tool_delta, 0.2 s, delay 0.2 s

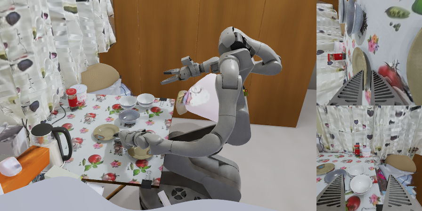R 36 1043 1837, -92 35 14, 15 0 99, 119. L -246 1227 1460, -57 51 64, 34 86 -38, 20. Camera 1251, 0 56 83, 100 0 0

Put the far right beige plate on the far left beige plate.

R500500500500500500499 L499494512502500500480
